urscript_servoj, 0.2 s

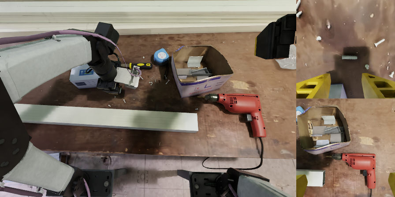R joints -12 77 99 -82 -6 -11, 279 -273 321, 51 0 -86, 1 -100 1, 94. L joints -14 104 71 -50 3 83, 341 137 62, 12 -8 -99, -99 12 -12, 36. Camera 62 -3 552, 41 3 -91, 2 -100 -3
servoj([-0.2166, 1.3411, 1.7219, -1.4321, -0.1067, -0.1965]) # right
rq_move(0) # right
servoj([-0.2486, 1.8101, 1.2388, -0.8680, 0.0476, 1.4416]) # left
rq_move(157) # left

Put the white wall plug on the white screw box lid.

servoj([-0.2486, 1.8102, 1.2400, -0.8693, 0.0476, 1.4406]) # left
rq_move(161) # left
